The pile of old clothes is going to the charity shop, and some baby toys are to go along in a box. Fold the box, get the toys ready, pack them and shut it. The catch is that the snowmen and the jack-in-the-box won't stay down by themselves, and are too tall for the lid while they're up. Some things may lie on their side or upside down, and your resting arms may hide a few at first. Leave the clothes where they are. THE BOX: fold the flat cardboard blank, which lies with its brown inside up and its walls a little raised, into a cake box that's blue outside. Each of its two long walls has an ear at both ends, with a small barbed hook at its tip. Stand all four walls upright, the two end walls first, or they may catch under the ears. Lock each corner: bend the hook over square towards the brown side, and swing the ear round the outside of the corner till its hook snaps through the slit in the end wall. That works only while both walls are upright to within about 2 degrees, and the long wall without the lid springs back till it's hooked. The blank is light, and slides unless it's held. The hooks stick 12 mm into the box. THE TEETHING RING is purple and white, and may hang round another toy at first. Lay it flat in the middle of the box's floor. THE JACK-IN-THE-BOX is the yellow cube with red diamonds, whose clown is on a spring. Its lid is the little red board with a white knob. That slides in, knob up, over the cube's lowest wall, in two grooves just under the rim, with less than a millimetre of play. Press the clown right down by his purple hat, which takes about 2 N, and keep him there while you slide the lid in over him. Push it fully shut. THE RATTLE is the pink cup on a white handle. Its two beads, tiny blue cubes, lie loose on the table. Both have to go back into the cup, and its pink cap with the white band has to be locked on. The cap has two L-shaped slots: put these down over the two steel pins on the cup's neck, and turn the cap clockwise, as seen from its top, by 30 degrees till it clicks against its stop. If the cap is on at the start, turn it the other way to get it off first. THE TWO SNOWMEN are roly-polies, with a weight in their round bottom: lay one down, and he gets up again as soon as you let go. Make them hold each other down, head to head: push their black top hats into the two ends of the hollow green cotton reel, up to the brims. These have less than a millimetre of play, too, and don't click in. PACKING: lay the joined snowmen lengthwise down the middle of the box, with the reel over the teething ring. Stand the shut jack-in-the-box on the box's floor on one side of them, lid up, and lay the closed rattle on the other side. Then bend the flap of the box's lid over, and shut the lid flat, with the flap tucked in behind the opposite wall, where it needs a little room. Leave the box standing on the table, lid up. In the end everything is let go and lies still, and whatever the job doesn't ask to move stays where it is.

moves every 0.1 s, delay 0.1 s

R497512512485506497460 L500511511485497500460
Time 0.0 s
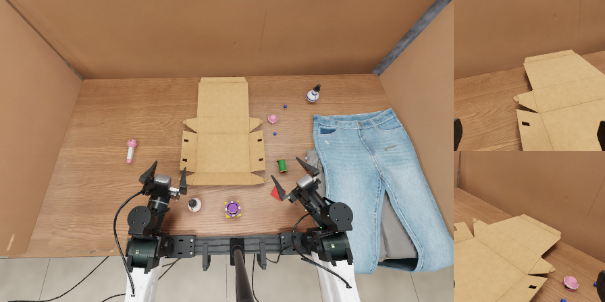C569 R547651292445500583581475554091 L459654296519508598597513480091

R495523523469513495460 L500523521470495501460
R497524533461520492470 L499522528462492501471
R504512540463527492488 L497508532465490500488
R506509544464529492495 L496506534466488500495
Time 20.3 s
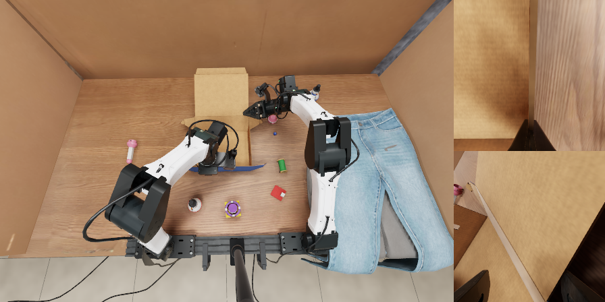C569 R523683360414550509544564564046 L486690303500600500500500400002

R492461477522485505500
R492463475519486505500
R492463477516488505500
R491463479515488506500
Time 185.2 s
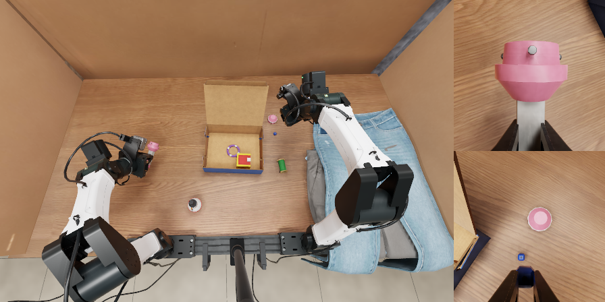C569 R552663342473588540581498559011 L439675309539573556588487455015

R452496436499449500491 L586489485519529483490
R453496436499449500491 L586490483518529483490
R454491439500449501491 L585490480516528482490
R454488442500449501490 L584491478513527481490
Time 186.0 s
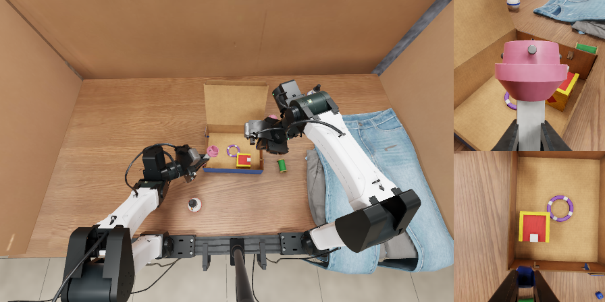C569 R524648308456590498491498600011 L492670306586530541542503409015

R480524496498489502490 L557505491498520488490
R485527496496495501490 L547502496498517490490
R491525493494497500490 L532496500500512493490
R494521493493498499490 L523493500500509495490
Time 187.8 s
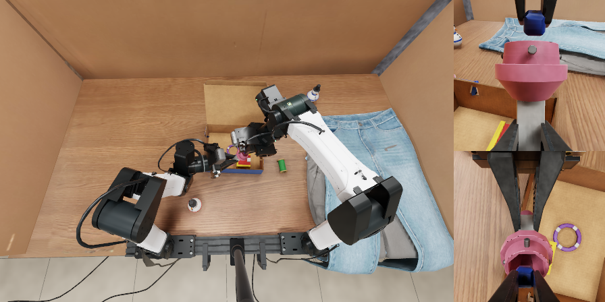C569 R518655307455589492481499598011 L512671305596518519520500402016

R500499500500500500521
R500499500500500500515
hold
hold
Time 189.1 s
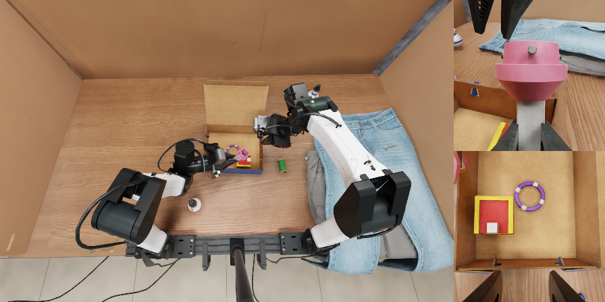C569 R538667324452587512513494599030 L512670305596518519520500402016

R547553534494526502500
R547552534495526502500
R543551531495525503500
R541550529495525503500
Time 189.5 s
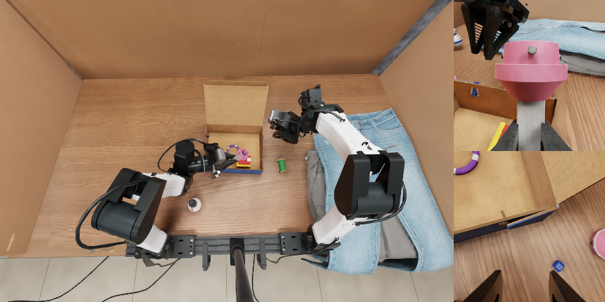C569 R553683338455586525539495592030 L512670305596518519520500402016

R525540517494517502500
R510531507494510501500
R503518501496505500500
R503511500498503499500
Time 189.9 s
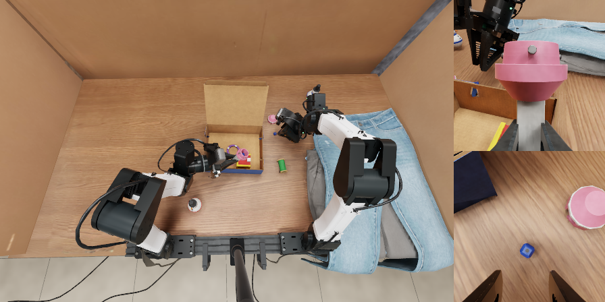C569 R558692343456585528552499585030 L512670305596518519520500402016

R504509498498502499500
R504508498
R504508498
R504508499
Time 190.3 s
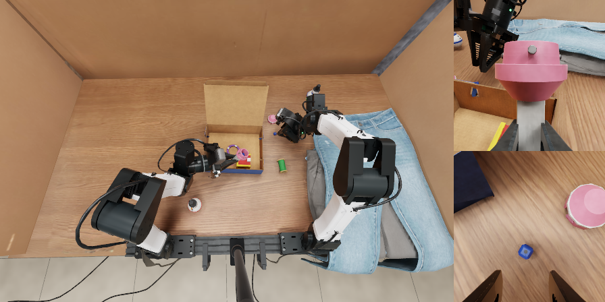C569 R558692343456585528553499585030 L512670305596518519520500402016

R503507499
R503506499
R502503500
hold
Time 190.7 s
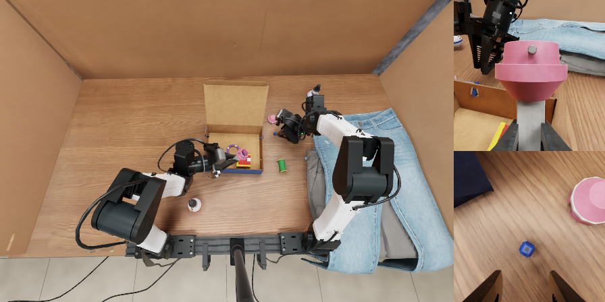C569 R559694343457586527553500585030 L512670305596518519520500402016

hold
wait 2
R497501501494516495500
R494501502488531490500
R492503502484544487500
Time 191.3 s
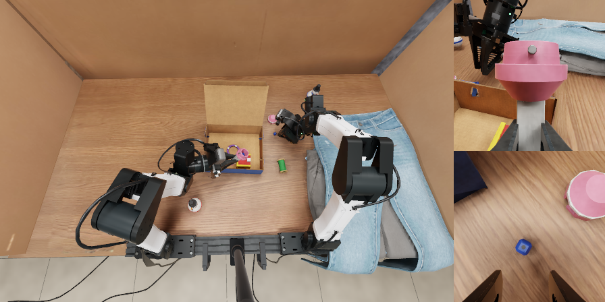C569 R558695343464589527562502579030 L512670305596518520520500402016

R495501504483551485500
R502503511490540488500
R505507518498527492500
R505510515501515496500
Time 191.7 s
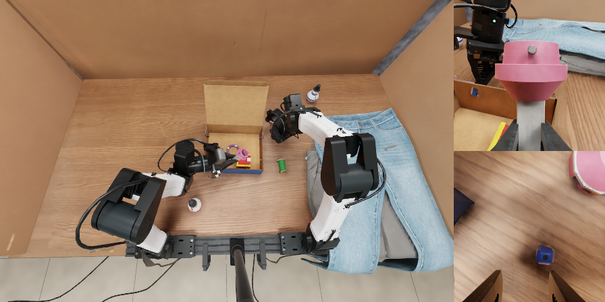C569 R554700342484597521586503551030 L512670305596518520520500402016

R503508514502508497500
R502500512503504498500
R501497510502502499500
R501497508
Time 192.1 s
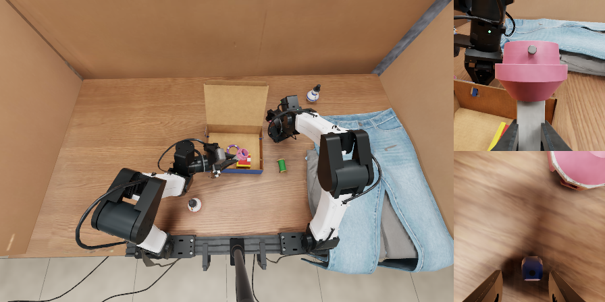C569 R555702343487597522589502545030 L512670305596518520520500402016

R501497508
R501497508
R501497507
R500497505
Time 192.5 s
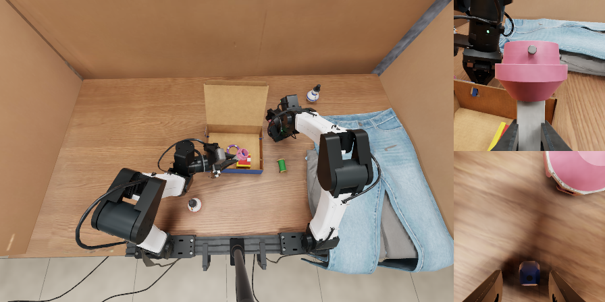C569 R555702344487597523590502545030 L512670305596518520520500402016

R500497504
R501497504
R500497503
R500497502
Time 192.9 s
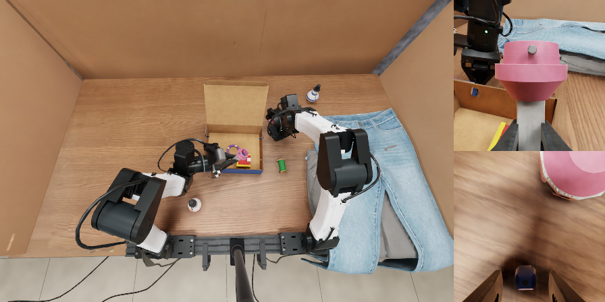C569 R555702345487597523590501544030 L512670305596518520520500402016

R500497501
R500498501
R500498501
R500498501
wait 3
R500499500501500500470
R500499500501500500470
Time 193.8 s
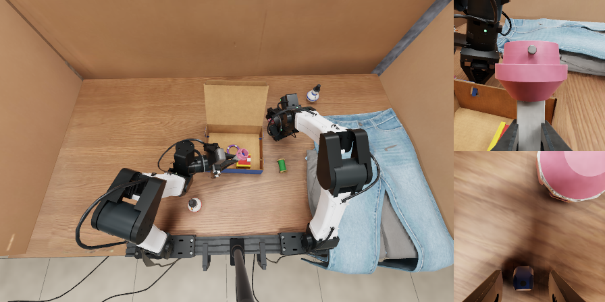C569 R555702345488597523590501544010 L512670305596518520520500402016

R500499500501500500491
R500499500501500500491
R500499500501500500491
R507488491
R515477481
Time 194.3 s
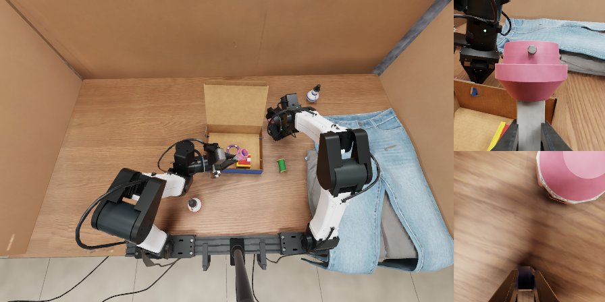C569 R555702345488596523590501544010 L512670305596518520520500402016

R517466473501498500491
R519459472502496500491
R496455469503481503491
R474455465503467505491
